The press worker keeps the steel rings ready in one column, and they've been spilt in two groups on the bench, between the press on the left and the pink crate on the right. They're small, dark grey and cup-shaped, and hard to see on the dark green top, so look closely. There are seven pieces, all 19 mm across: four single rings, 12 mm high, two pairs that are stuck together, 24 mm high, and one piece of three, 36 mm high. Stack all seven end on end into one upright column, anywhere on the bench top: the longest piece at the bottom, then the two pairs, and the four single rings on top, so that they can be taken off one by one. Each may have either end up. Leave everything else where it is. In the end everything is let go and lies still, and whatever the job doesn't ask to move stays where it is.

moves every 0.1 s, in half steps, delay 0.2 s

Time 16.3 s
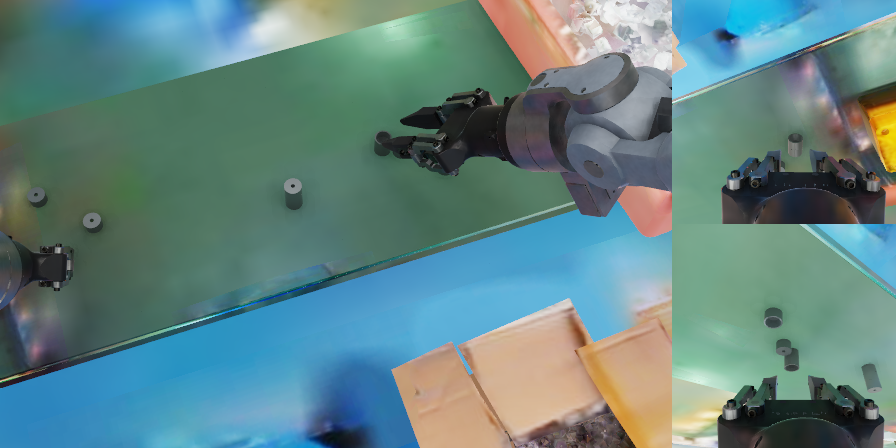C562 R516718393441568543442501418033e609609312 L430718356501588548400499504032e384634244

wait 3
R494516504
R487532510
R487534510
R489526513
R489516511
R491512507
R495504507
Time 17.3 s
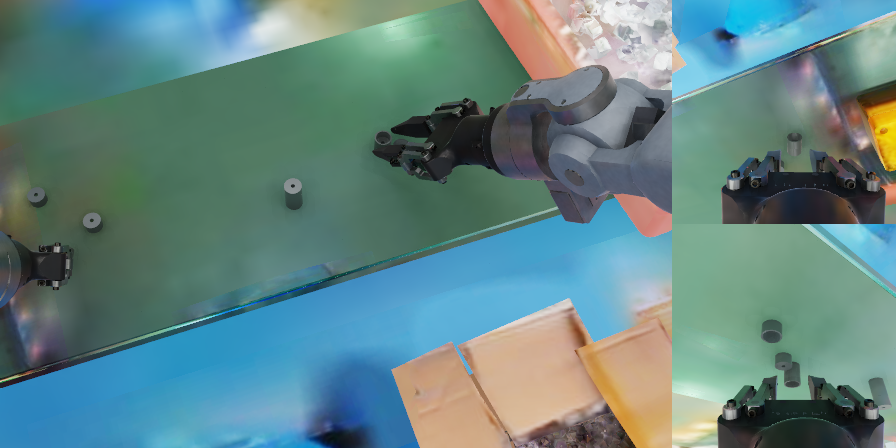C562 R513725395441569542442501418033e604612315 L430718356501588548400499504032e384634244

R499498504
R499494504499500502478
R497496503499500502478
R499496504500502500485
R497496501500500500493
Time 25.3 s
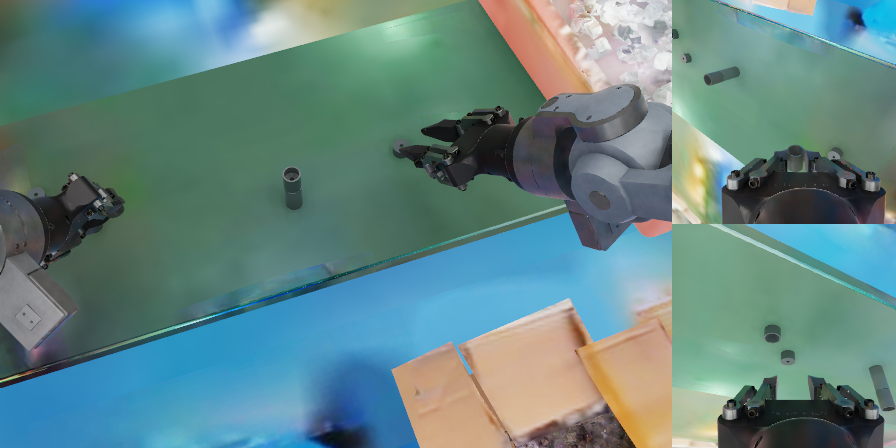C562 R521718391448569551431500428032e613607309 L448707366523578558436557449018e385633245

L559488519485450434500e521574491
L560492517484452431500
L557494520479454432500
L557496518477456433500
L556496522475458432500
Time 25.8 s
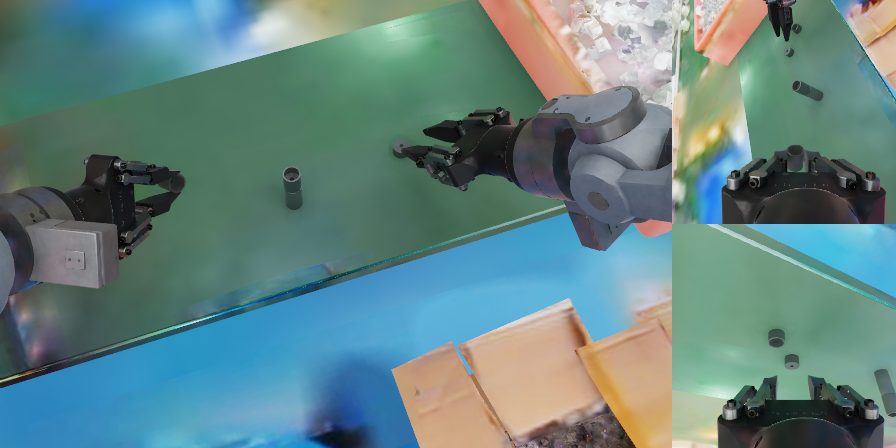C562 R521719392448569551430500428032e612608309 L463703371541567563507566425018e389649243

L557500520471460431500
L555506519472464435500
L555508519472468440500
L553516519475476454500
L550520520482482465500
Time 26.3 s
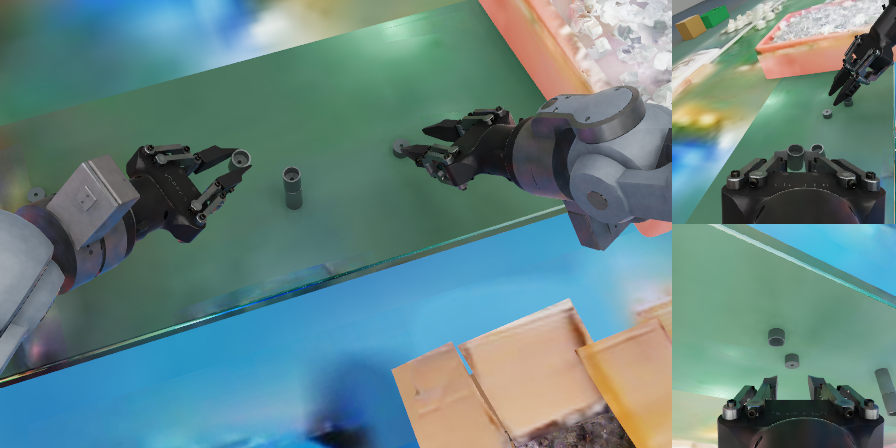C562 R521719392448569551430500428032e612608309 L479702376555552565564523427018e400666243

L535524514490490481500
L521532506496496494500
L507526505
L504524500
L498514499e493494502
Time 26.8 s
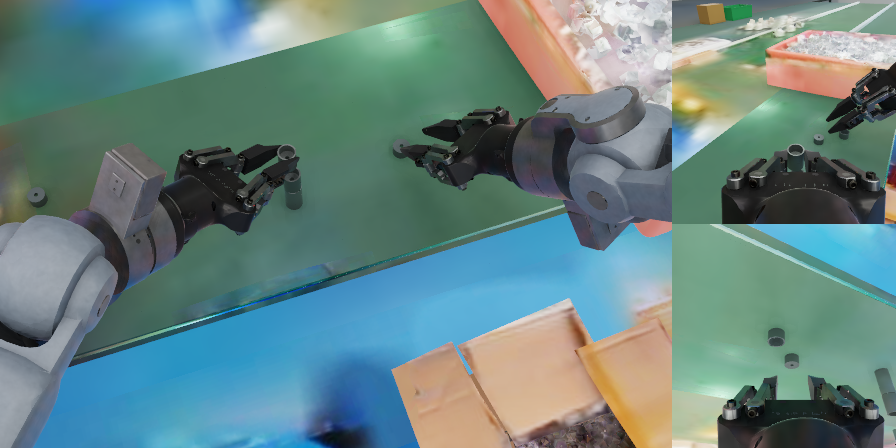C562 R521719392448568551430500428032e612608309 L489706380559547566575500433018e411675245

L499508497e492492503
L496502500
hold
hold
hold
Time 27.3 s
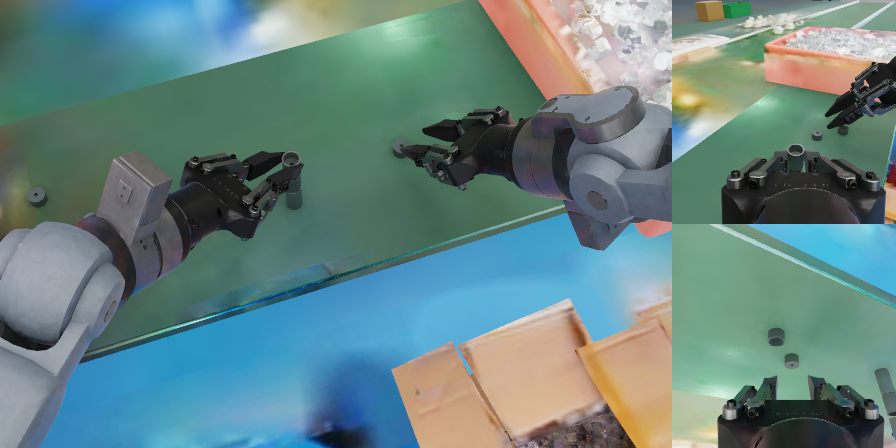C562 R521719392448568551430500428032e612608309 L489709380559547566575500433018e411675246

L497504501
L497508501
L498508499
L499508497
L501506498e491490505
L501506498e491490505
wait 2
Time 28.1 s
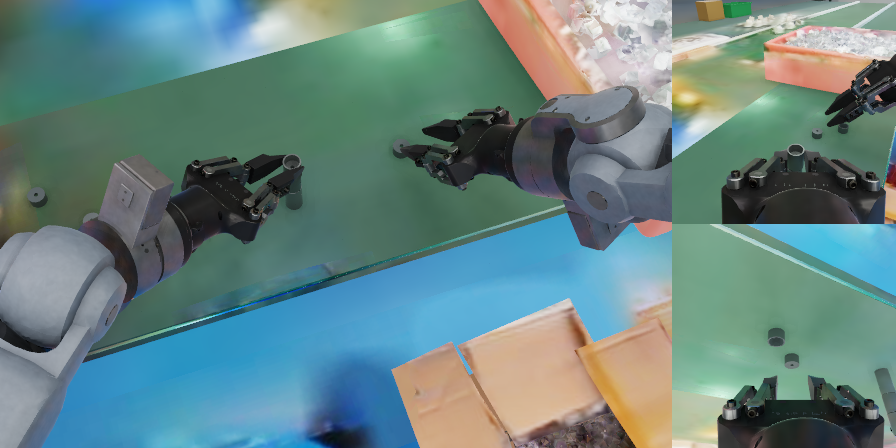C562 R521719392448568551430500428032e612608309 L490710379559547566575500433018e410674246

hold
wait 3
R493516506 L500500500498500499516
R487530512 L500500500498500499516
R487536512 L500500500500500500512
R492530514
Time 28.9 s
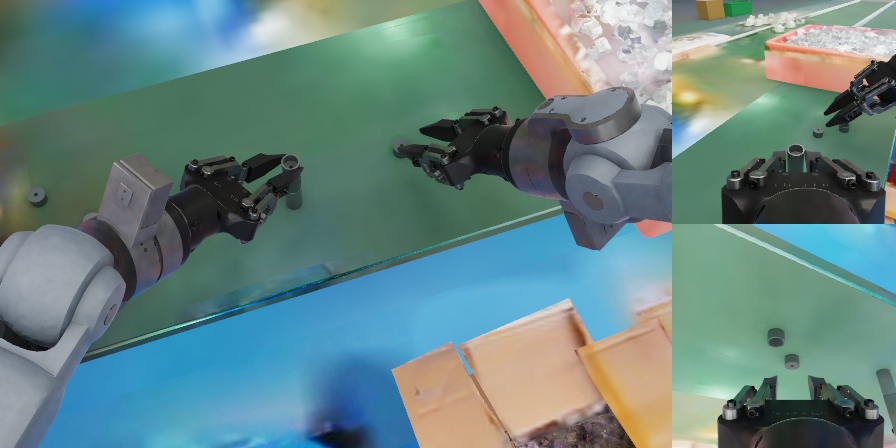C562 R520721393448568551430500428032e611609310 L489710380559547566575500434025e409673246

R496522511 L492486488e478484496
R497514507 L481474477e465478484
R499508504 L476464473
L482464469
R500500500500500500478 L492476482
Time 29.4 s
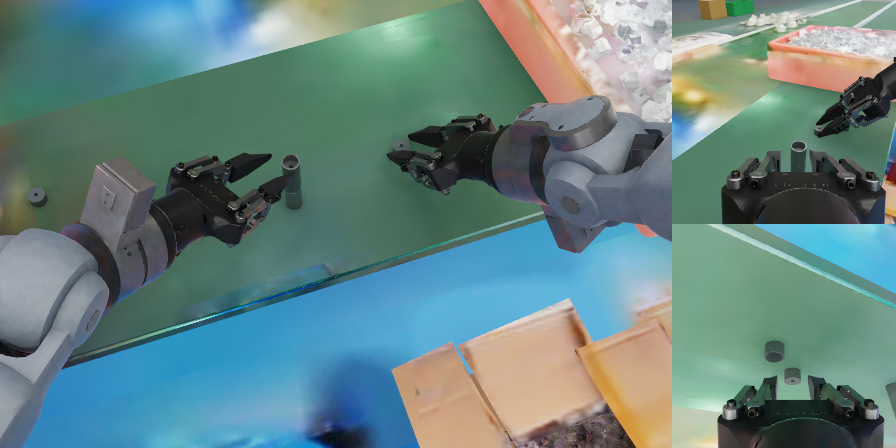C562 R518727395448568551430500428032e606612314 L486707377558548566575500434032e405671244

R500498500500500500478 L501492492
R500498500500500500485 L506500496
R500500500500500500493 L503502497
R500500500500500500493 L503502497
R500498500500500500493 L503502497
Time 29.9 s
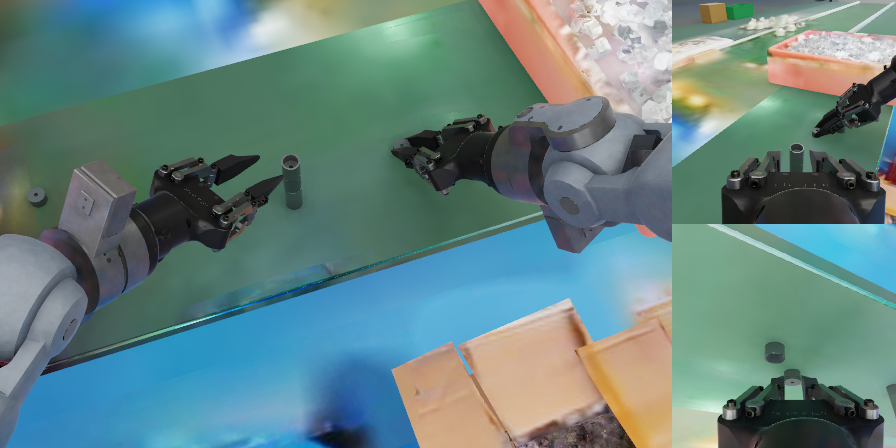C562 R518727395448569551430500428018e606612314 L484703374558547566575500434032e402670241

hold
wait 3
R498480499 L479500498497496501500
R496460499 L457500494495490502500
R485426494 L416506489489472506500
R475406486 L396512481482458508500
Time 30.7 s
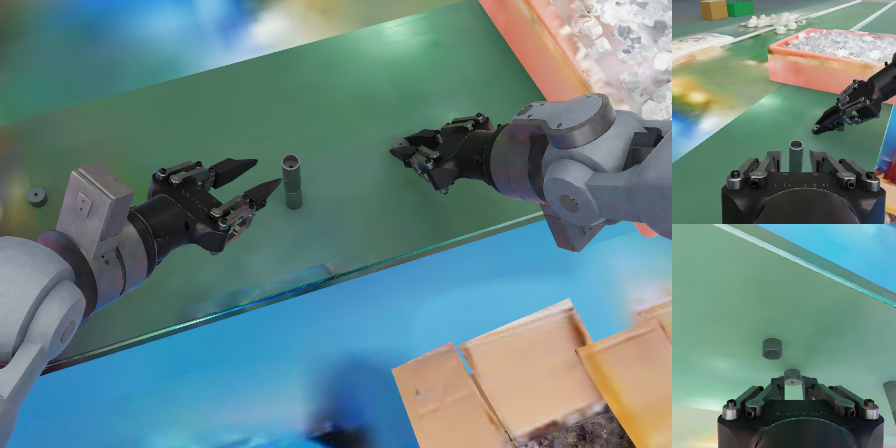C562 R517725395448569551430500428018e606611313 L481704373557549566576499435032e401669240

R443398471502496501490 L390518474479448509500e471486465
R422404459502494501490 L387522471479440511500e453450488
R402428444499492502504 L389534471482456512500
R395450439500492500500 L391536477487470510500
R413484447500494500490 L405544484491482505500
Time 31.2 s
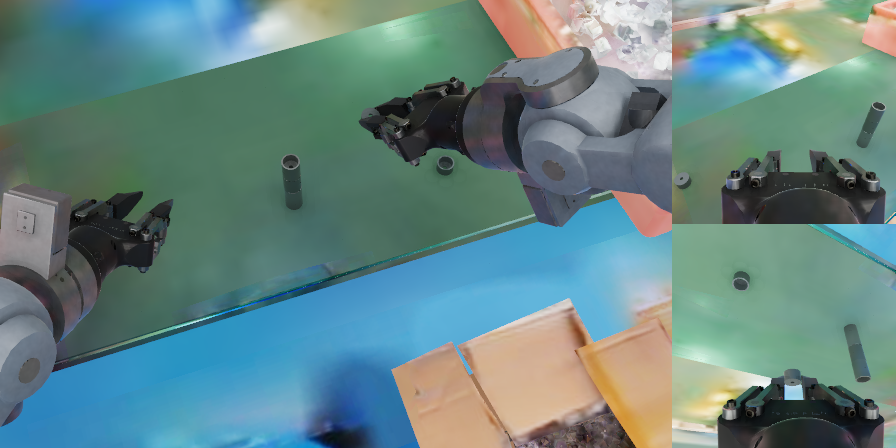C562 R506703389447569550431500427018e609602311 L453710368521564573597497474032e394666232

R432504459 L429544494497494501500e472466485
R464524477498498499504 L454538501e475462499
R480530486 L467530507
R494524498500500500490 L488512508
R500520500 L492506503e489474513
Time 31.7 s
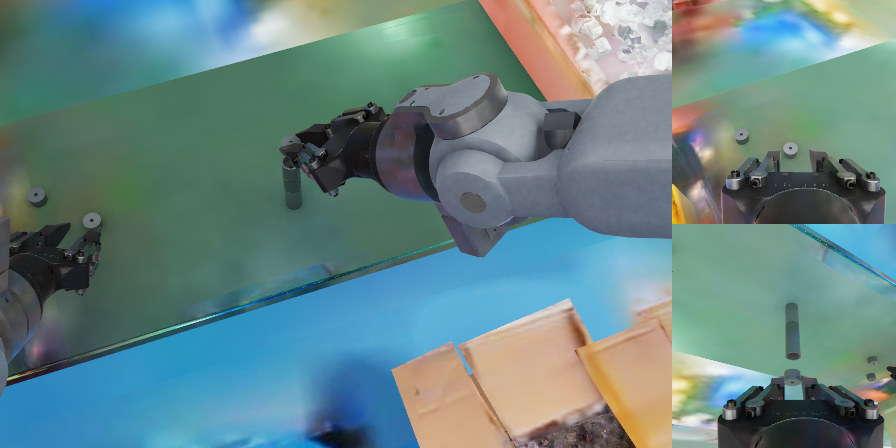C562 R488702379445569548434499425018e601600316 L435720365512568572599499485032e389660229

R504512501501500498504 L500498504e489474513
R504508501 L493498502
R502504501501500498490 L495498502
R504504501 L496500500
R504504501501500498504 L496498500
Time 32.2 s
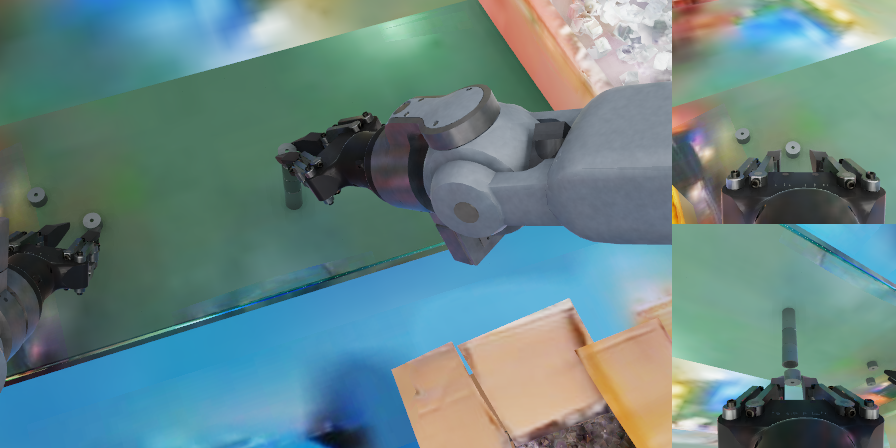C562 R487704378445569548434499425018e599602317 L435721366512568572599499485032e388657230

R504504501 L497498501
R504504501500500500490 L497498501
R504504501
R504504500501500498504
R504504500
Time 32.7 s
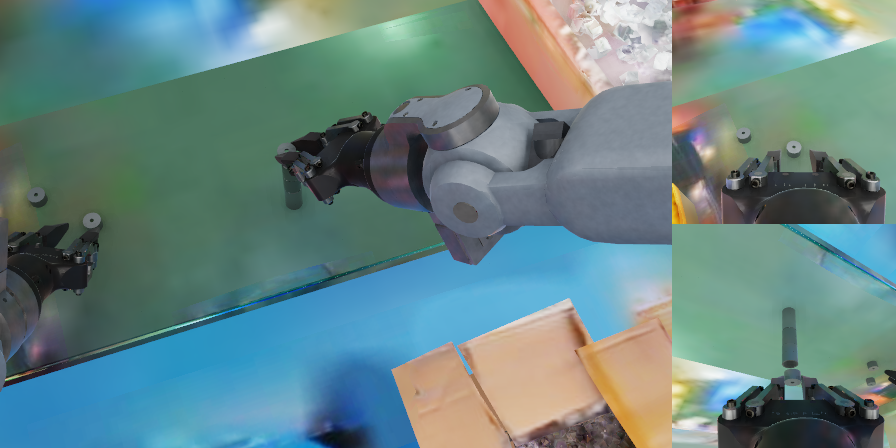C562 R487704378445568548434500425018e599602317 L434721366512568572599499485032e388657230

R504504500500500500490
R504504501
R504504501500500500504
R504504501
R504504500501502498490
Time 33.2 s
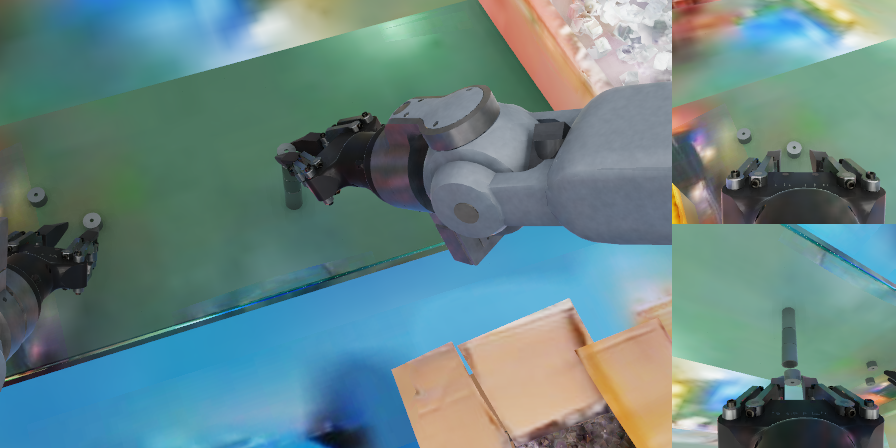C562 R487704378445568548434500424018e599602317 L434720366512568572599499485032e387657230

R504504500
R503504499500500500504
R501504498
R503504499500500500490
hold
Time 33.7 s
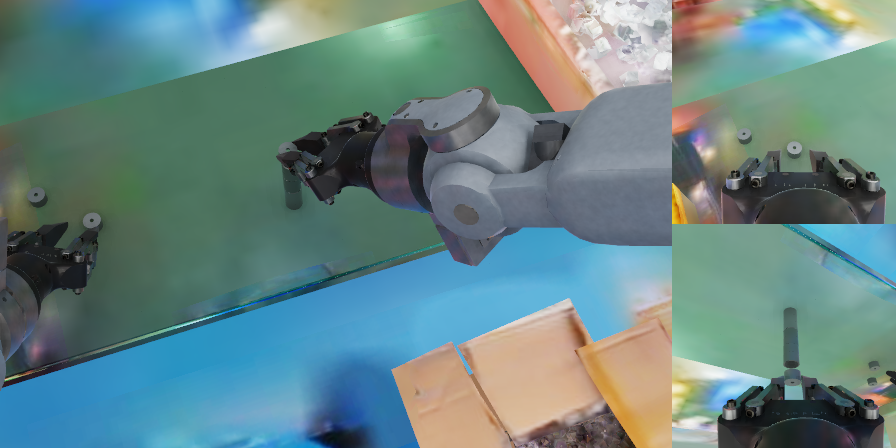C562 R488704379445568548434500425018e599602317 L434720366512568572599499485032e387657230

R503504499500500500504
R503504499
R503504499499500497490
hold
R502500501500500500504
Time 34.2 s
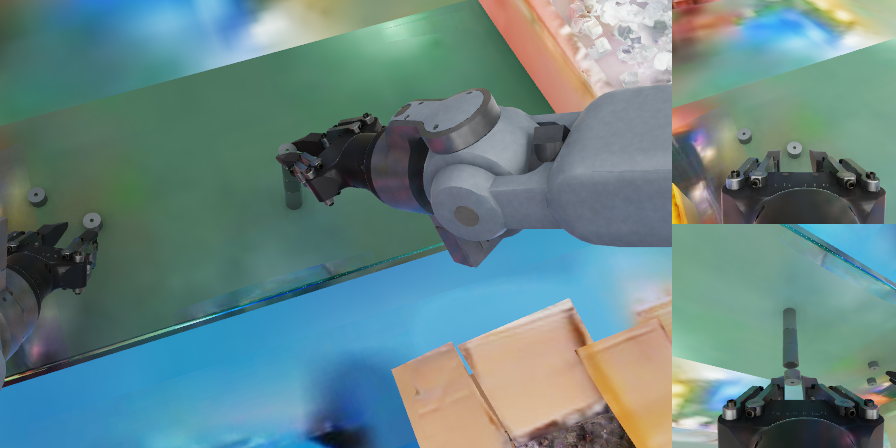C562 R488704378445568548434500425018e599602317 L434720366512568572599499485032e387657230

hold
R501500503500500500490
hold
R503500503500500500504
hold
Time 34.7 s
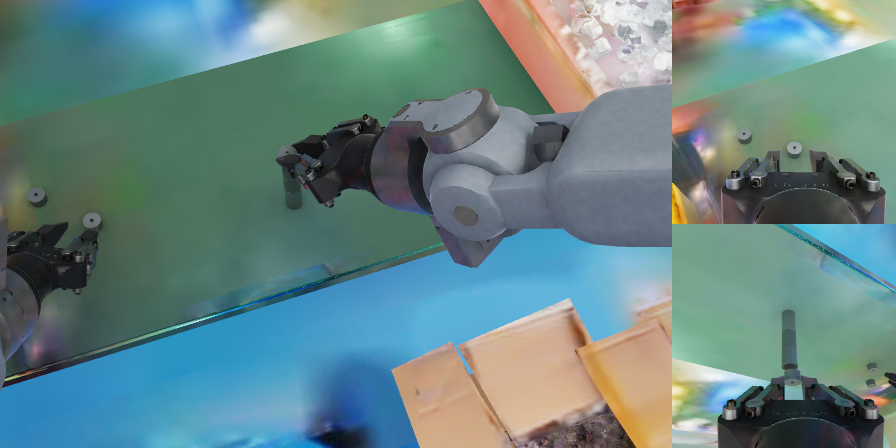C562 R488705378445569548434500425018e599602317 L434720366512568572599499485032e387657230

R504500501501500498490
hold
R503504503501500498504
R503506503
R504508501502500501490
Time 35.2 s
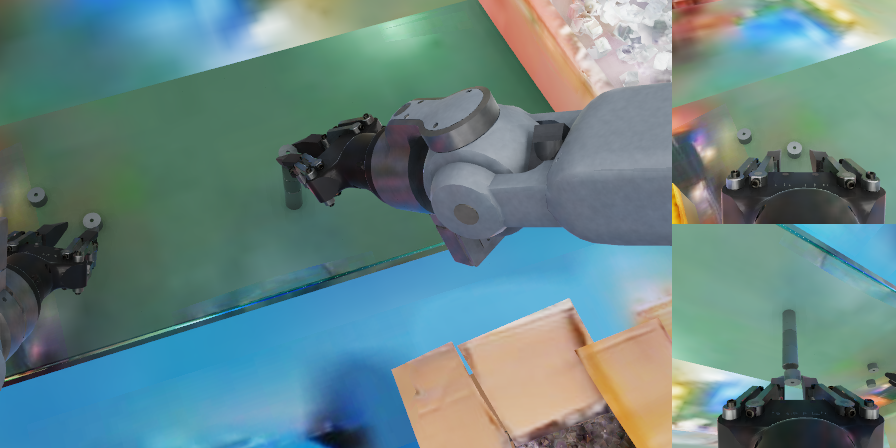C562 R488705378445569548434500425018e599602317 L434720366512568572599499485032e387657230

R503510499
R503508497498500499504
R503504499
R502502501501500498490
hold
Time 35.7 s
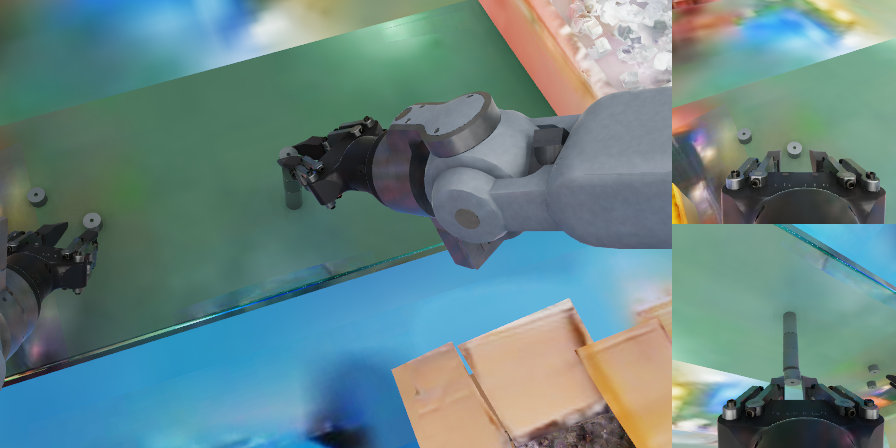C562 R488706378445568548434500424018e599602317 L434720366512568572599499485032e387657230

R502500501500500500504
hold
R502500501500500500490
hold
R502502501500500500504
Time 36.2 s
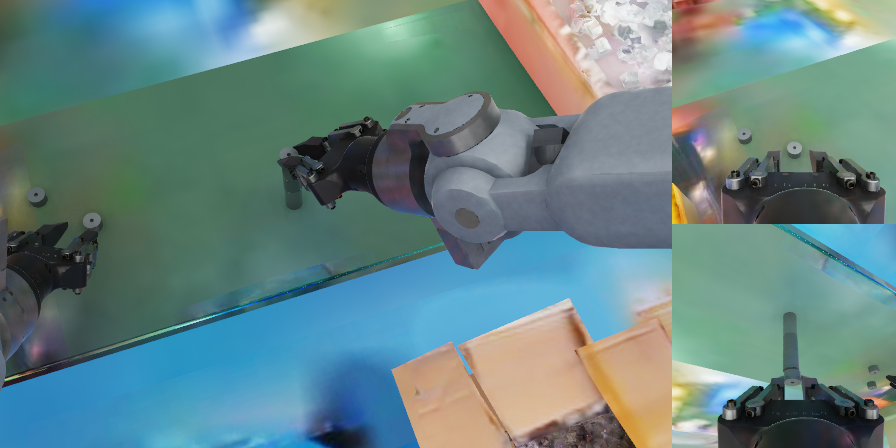C562 R488706378445568548434500424018e599602317 L434720366512568572599499485032e387657230

hold
R501500503501500498490
R501500503501500498515 L502514511
R502500501500500500516 L502528522
R502500501500500500512 L504532523
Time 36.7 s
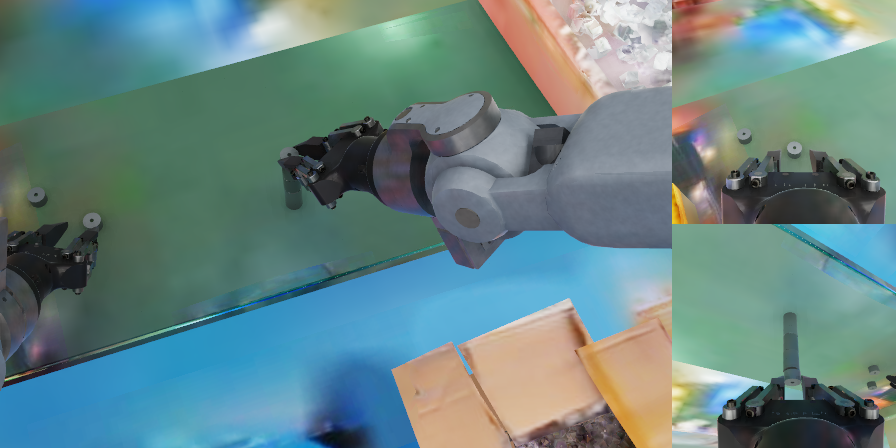C562 R488706378445569548434500424019e599602317 L434721366511568572599499485032e388656231

L500528522e505488530
R509484493 L502520518e500480528
R518468486 L499514513
R523460481 L500508506
R521462478 L501504503
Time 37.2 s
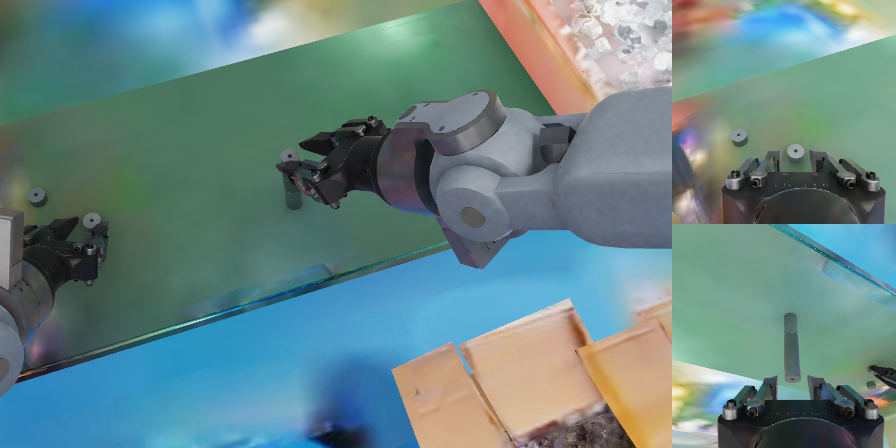C562 R489704378445569548434500424032e601602316 L435727371511568572599499485032e389656236

R512478485 L502500501500500500480e496488509
R502492494 L504500501500500500479e496488509
L499500502499500502485
L499500502500500500494
L500500500500500500494
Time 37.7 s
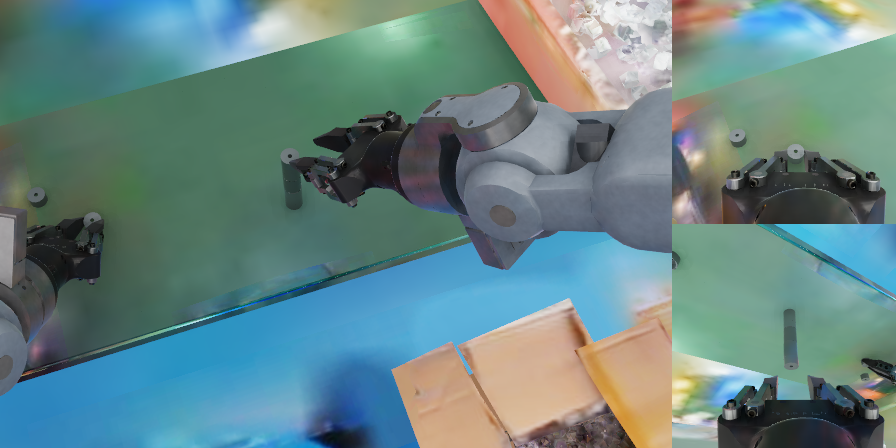C562 R493698375445568548434500424032e607599312 L435727371511568572599499485018e389654238

L500500500500500500494
L500502500500500500504
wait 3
R516508504 L504480500
R533516509 L508458501
R562530518500504500500 L528420506
R580538525 L546398509
R602552525498506499500 L580394514503504499500e503464542
R613554529500506500500 L607402518503506499500e515464560
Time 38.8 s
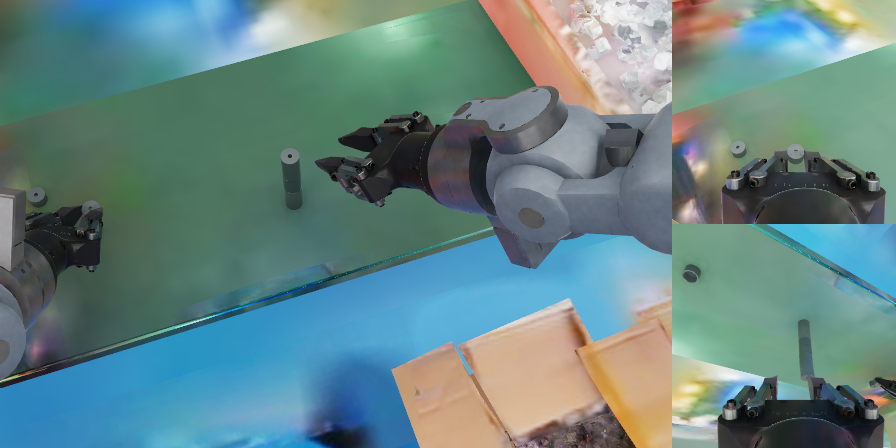C562 R501702377445568548434501424032e611600309 L437718371510569571599500486018e389652239

R611554529499506502500 L626424517502508501500
R608552527497508501500 L631444517502508501500
R583542524500506500500 L635462516500506500500
R560534521 L632470519502504501500e561490580
R532528517 L607490516e549482567
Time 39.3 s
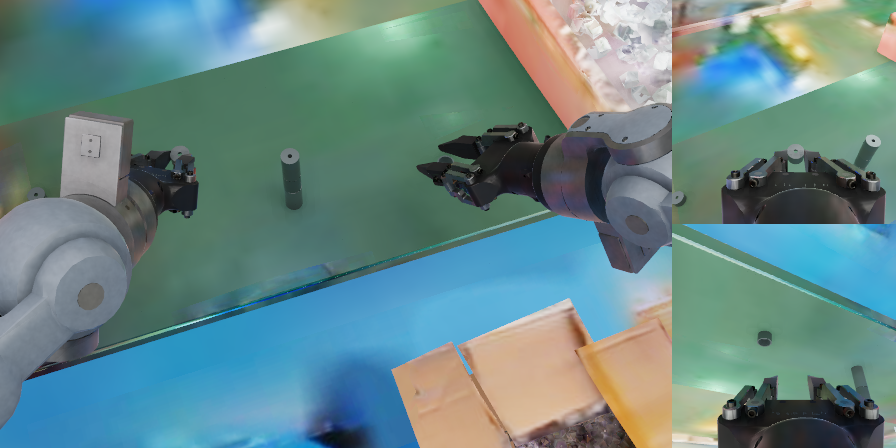C562 R527714383447568550431500427032e620605302 L465699375513569571598500482018e395648254

R520526514 L578508514500504500500
R506516507 L546522509
R502508501 L526524506
L510526502e503476514
L507522498e499466514
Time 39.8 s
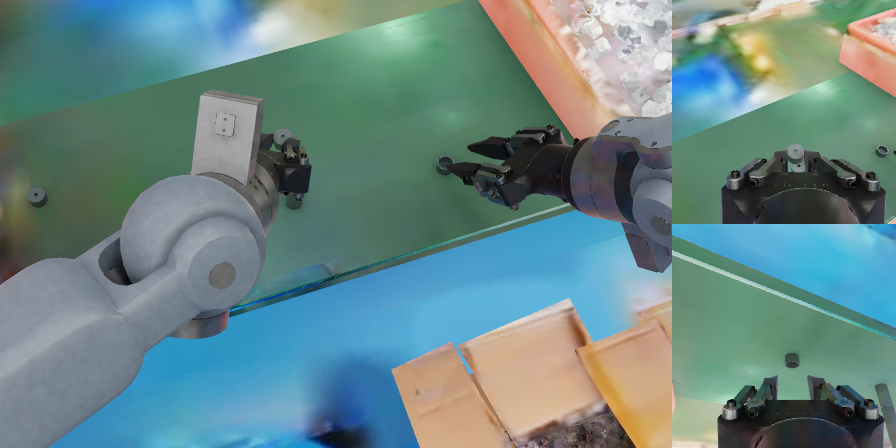C562 R533719387448568551431501428032e621606302 L487698379515568572598499480018e407647267

L499506502
hold
hold
hold
L501502503
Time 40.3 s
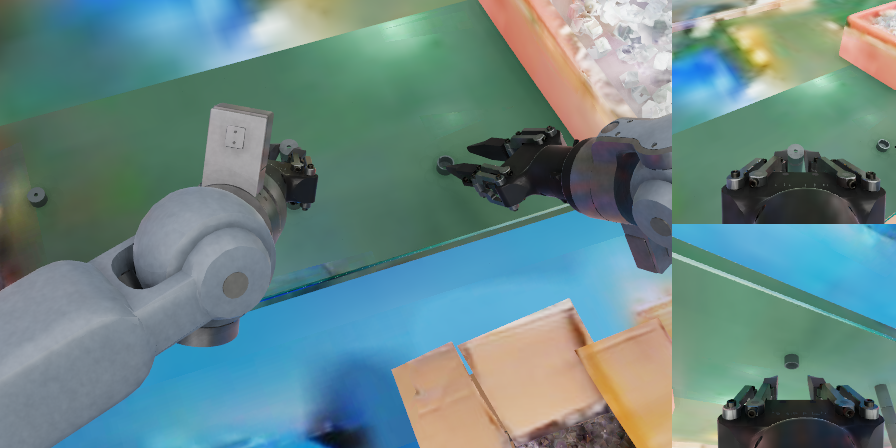C562 R533720386447568551431500428032e621607302 L488702379515568571598499480018e407643269

L501504503
L502506501
L503506499e499478508
L503506499e497478507
hold
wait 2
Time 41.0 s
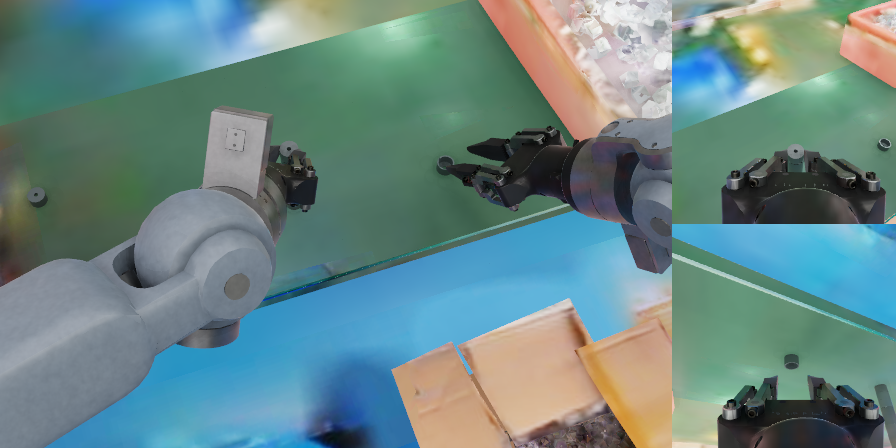C562 R533720386447568551431500428032e620607302 L488703379515568571598499480018e407641270

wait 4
R493514506 L500498500500500500516
R489530513 L500498500500500500516
R488534515 L500500500500500500512
R490530513 Le498482506
R494520510 L497484486e489472502
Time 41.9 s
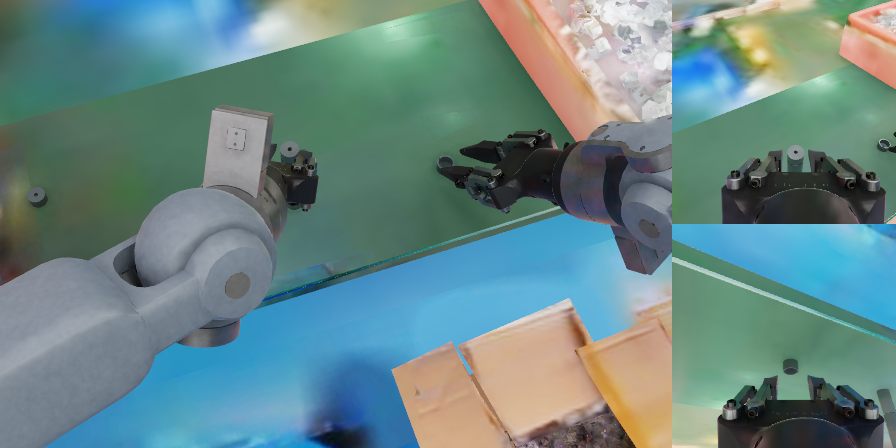C562 R531723388447568551431500428032e618608305 L488703379515568571598499480030e406640270

R497514507 L494466476
R498506506 L494458472
L497460469
R499498502500502500479 L498474482
R499498502500502500479 L501490492
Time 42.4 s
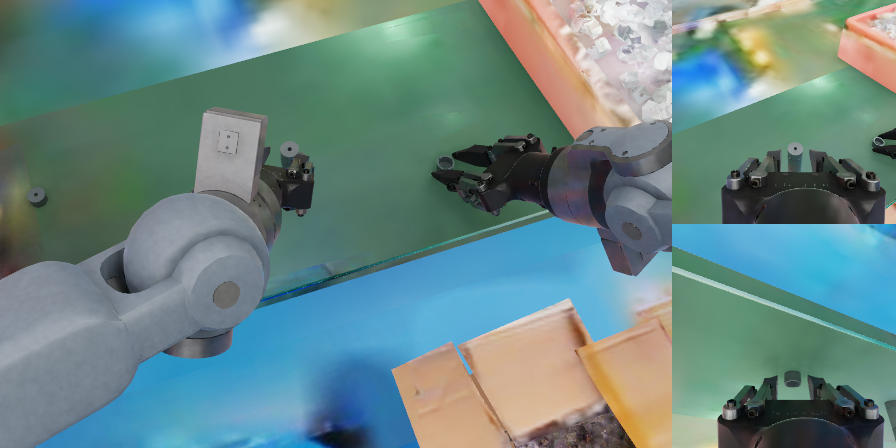C562 R530728389447568551431500428032e614610308 L487698374515569571598499480032e404636269

R500498500500500500485
R498498499500500500493
R498498499500500500493
R500498500500500500493
hold
R500498500500500500504
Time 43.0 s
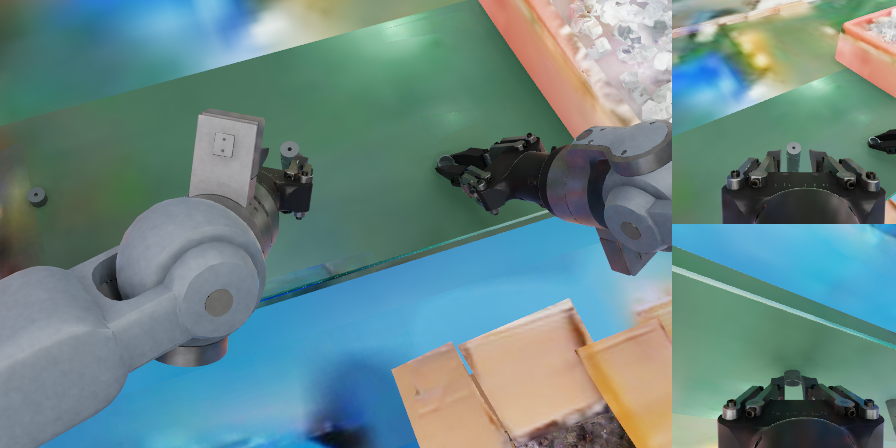C562 R530727390448568551430500428018e614610308 L487695373515568571598499480032e402635268

hold
R500498500500500500490
R498480499 L480508501500498500500
R496460500500500500504 L459514501500494500500
R483428500 L425530501500484500500
R472408495 L404542499500478500500
R445394487502498501500 L381552496499468502500
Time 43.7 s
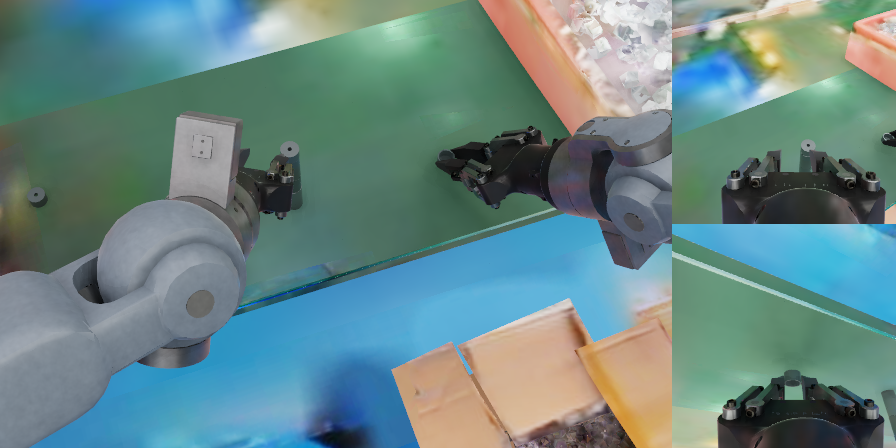C562 R529722389448569551430500428018e616608306 L481697373513568572599499484032e400636265

R426394482502496501500 L372552497499460502500
R401410474501494503500 L369552494498458499500
R389426471501494503500 L368552496498458499500e492548465
R384452467502492501500 L370548498500458500500e499552470
R386466468502494501490 L374552498501458498500
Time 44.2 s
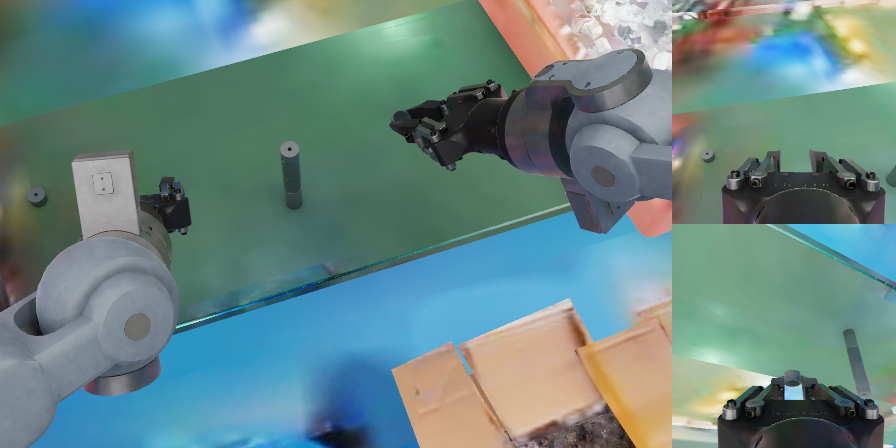C562 R513699385447568550431500427018e616600305 L450708372489568572599500516032e395641257

R410492473 L396542502500466500500
R433510478500496500504 L421532505497474501500
R464524488 L451524509500484500500
R480526496 L470520512500492500500e509518499
R495524502500502500490 L486514508e507516498
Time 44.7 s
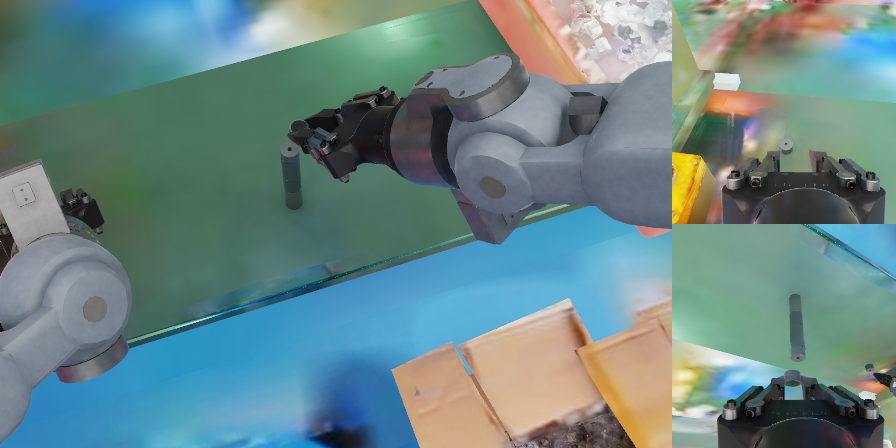C562 R490695379445568548434500424018e604597313 L424718372468568566590500544032e395649253

R499518502 L499506504
R501508503501502498504 L504502501
R501504503
hold
R500502500500500500490
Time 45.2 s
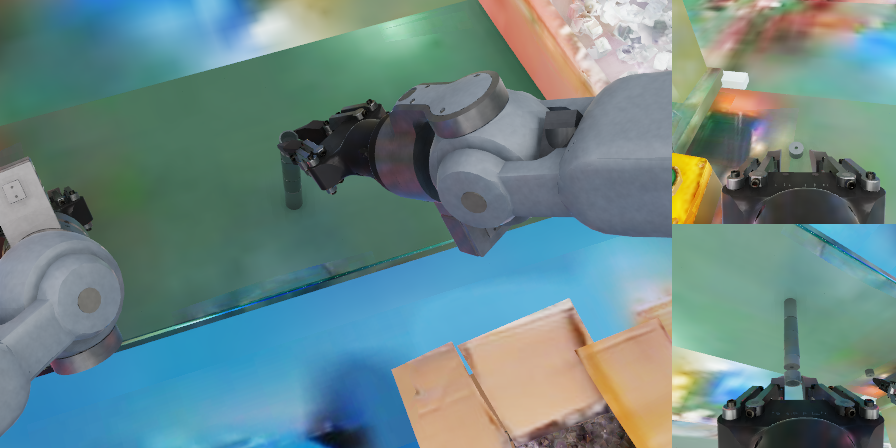C562 R488699378445568549434500425018e601598315 L421720373466569565589500546032e396651253

hold
R502502501500500500504
hold
R502506501500500500490
R502510501
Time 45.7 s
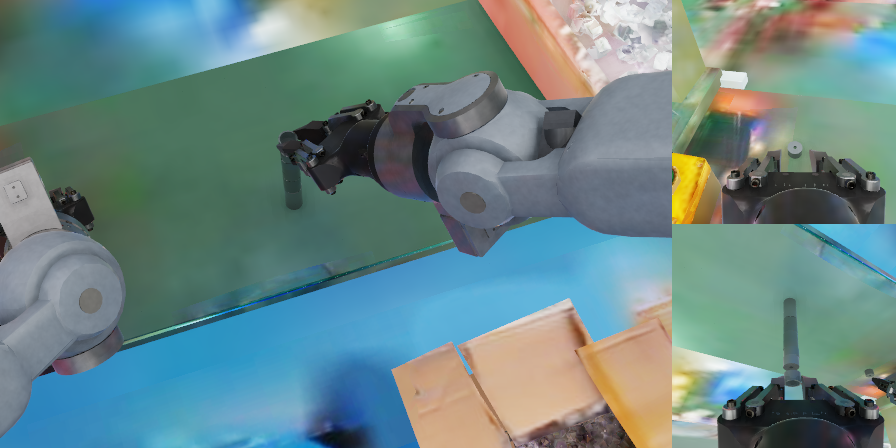C562 R488699378445568548434500425018e601598315 L421720374467569565589500546032e396651253

R502510501500500500504
R502508501
R502506501500500500490
R502506501
R502504501501500498504
